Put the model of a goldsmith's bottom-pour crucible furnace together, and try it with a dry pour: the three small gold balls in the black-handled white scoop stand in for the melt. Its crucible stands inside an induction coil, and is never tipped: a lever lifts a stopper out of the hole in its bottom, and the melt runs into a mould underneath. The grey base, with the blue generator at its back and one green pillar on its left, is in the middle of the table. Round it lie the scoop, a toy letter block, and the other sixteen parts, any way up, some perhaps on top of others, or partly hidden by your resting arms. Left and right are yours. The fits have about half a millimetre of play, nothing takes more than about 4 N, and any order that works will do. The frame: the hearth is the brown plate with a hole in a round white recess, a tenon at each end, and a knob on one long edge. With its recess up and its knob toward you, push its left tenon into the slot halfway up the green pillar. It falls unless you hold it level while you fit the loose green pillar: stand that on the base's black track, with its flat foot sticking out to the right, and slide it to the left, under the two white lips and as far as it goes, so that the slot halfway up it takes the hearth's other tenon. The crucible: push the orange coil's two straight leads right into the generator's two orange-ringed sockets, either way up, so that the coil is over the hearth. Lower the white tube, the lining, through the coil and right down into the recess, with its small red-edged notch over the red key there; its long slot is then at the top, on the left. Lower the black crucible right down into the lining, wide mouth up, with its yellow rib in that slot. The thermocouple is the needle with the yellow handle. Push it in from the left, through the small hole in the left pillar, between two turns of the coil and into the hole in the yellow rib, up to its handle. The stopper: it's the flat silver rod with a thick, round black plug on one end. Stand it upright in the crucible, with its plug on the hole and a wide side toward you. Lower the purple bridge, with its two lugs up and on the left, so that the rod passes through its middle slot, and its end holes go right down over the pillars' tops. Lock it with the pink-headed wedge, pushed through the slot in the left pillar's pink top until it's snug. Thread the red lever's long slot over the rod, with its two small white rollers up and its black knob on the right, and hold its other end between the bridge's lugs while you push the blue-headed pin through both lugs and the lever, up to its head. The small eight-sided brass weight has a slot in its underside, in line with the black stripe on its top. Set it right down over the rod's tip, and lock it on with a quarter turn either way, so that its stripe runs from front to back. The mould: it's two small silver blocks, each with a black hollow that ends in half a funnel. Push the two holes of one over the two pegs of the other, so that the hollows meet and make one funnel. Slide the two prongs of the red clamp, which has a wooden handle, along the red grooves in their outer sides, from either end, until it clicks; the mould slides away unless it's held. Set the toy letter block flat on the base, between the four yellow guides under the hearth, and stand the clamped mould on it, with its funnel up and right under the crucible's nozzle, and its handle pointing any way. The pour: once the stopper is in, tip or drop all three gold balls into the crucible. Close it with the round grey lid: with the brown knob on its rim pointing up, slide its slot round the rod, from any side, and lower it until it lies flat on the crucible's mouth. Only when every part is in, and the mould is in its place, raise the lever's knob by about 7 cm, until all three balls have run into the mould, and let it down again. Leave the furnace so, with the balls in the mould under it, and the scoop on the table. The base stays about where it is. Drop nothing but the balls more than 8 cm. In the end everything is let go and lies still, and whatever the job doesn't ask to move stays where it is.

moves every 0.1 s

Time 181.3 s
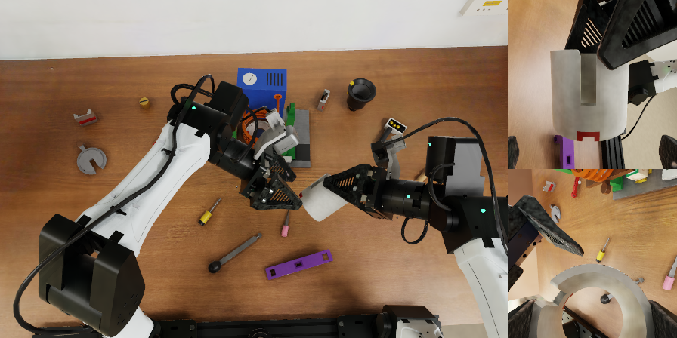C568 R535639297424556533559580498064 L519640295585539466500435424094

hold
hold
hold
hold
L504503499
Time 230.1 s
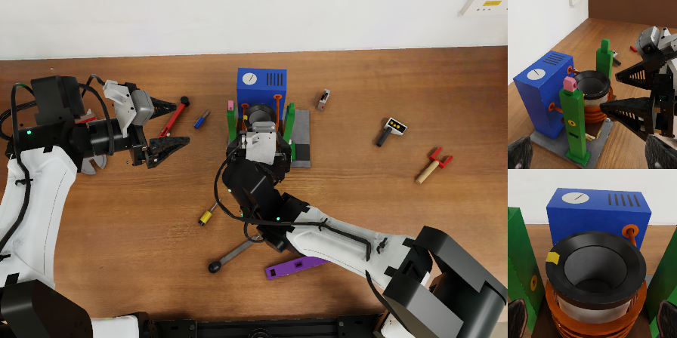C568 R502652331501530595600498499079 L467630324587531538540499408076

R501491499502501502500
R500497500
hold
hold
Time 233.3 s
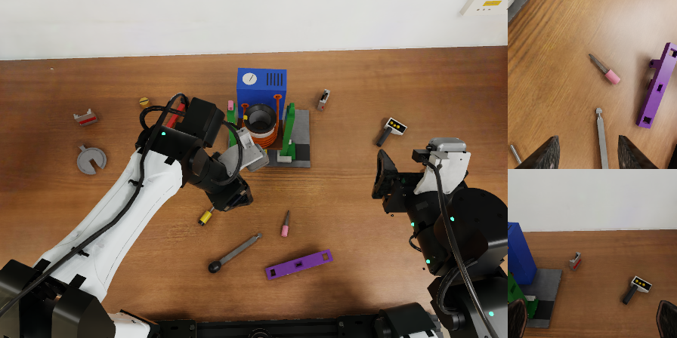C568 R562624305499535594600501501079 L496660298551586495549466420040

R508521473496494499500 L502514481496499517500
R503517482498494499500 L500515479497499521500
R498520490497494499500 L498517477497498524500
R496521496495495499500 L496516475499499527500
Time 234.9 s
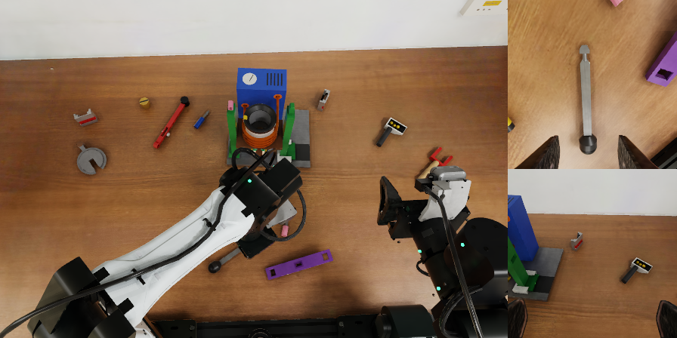C568 R564630298495537593600500506079 L496672279498600495558497418040

L493512498501500504500
L493509498501500504500
L494506499501500504500
L495505499501500504500
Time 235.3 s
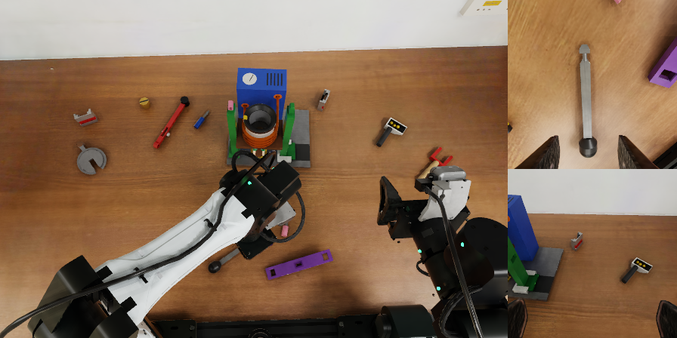C568 R564631298495537593600500506079 L496673279498600495558497419040

L495505499501500504500
L495505499501500504500
L496504499501500503500
L497502500
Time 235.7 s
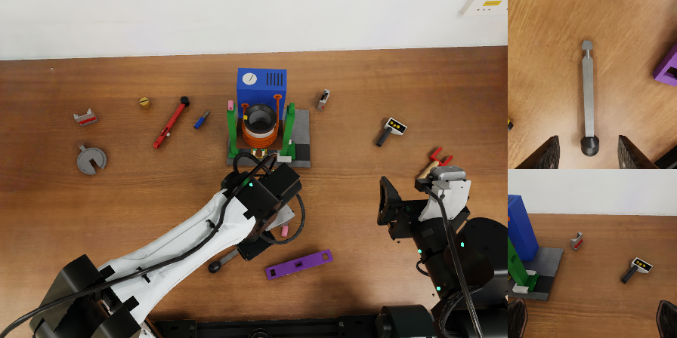C568 R564631298495537593600500506079 L495674278495600495558499419040

hold
hold
hold
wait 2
L500506500
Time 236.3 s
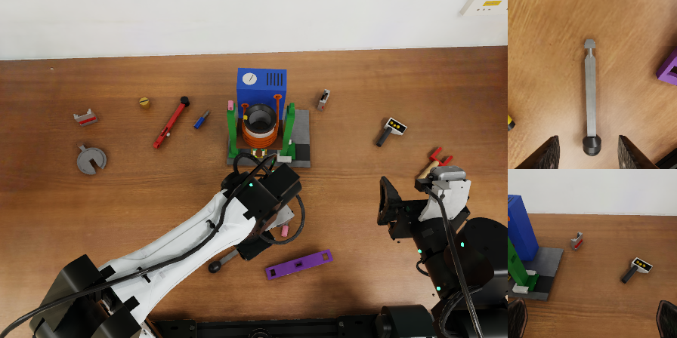C568 R564631298495537593600500506079 L495675279494600496558500419040

L500511500
L498522499500500499500
L497528498
L495522497
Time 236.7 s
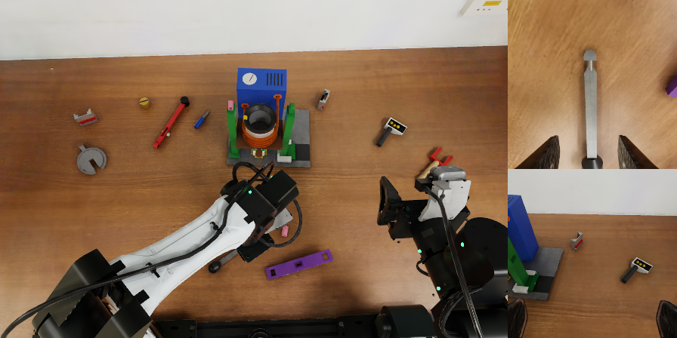C568 R564631298495537593600500506079 L495682279496600497558500419040

L495519498
L498518500
L498518500
L496516498499500500500
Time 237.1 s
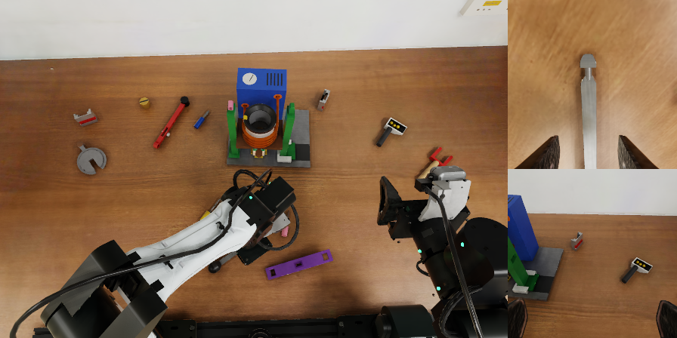C568 R564631298495537593600500506079 L494688278496600497558500419040

L497512499
L498509500
L498509500
L498509500
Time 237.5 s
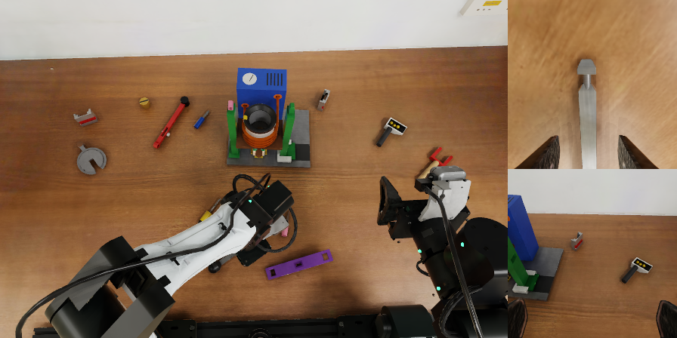C568 R564631298495537593600500506079 L494692278496600498558500419040

L498508500
L498506500
L498505501
L499503501
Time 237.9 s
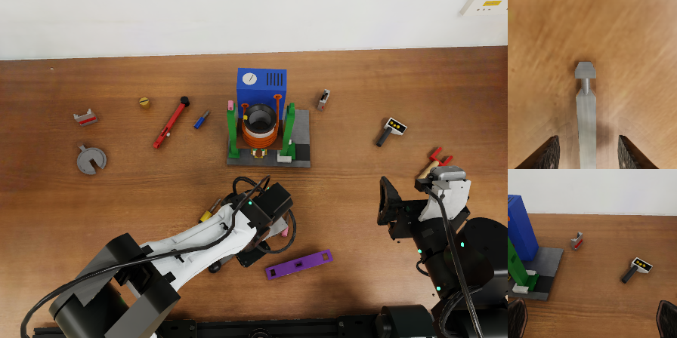C568 R564631298495537593600500506079 L494694278496600497558500419040

L499502501
hold
hold
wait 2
L499500500499500499460
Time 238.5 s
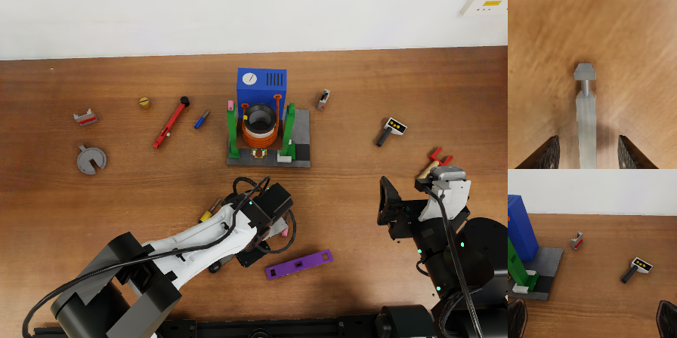C568 R564631298495537593600500506079 L494694278496600497558500419028

L499500500500500499460
L500500500500500499485
L500500500500500500490
L500500500500500500490
L499500500500500500490
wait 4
L500494500
L500489500
L502478503502500499490
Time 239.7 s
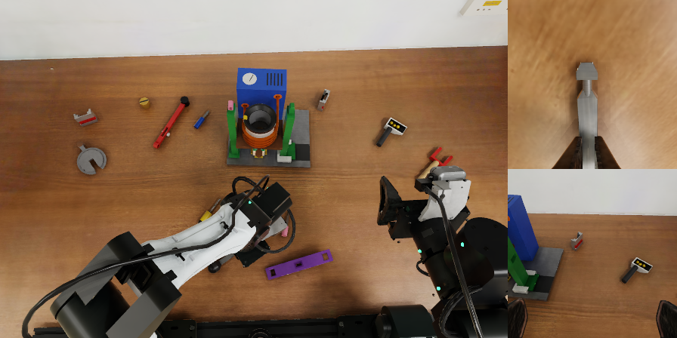C568 R564631298495537593600500506079 L493694277495600496558500419011

L504467508504500497490
L514463524512499493490
L525462540519498488490
L526464547523497488490
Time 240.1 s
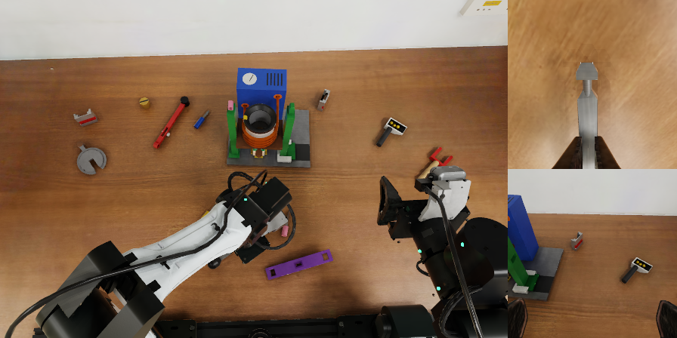C568 R564631298495537593600500506079 L495689281499600503559503419011

L524464549524496488490
L517468538519497491490
L517464539520496491490
L519459543523495490490
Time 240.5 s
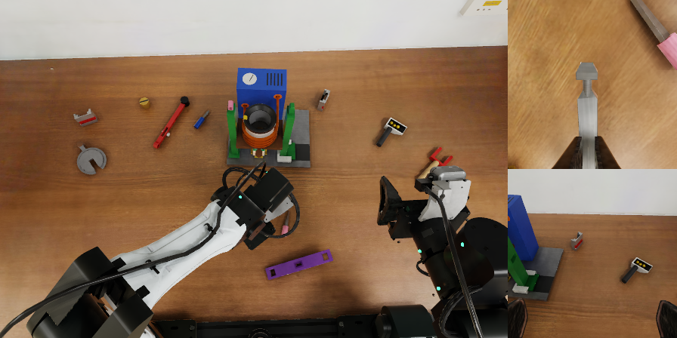C568 R564631298495537593600500506079 L499685292508598521561512422011

L521452549526494488490
L519446549526493488490
L516442549526491487490
L515439547527491487490
